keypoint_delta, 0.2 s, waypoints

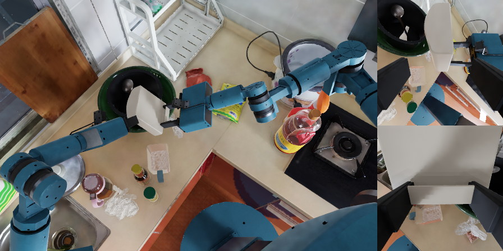R -70 786 358, -84 54 -2, 7 13 99, 60. L -180 686 287, 43 69 58, 84 -55 2, 71. Camera 1074, 0 92 38, 100 0 0

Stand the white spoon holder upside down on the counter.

R502502501507509505494491493 L500500500504498500496503500
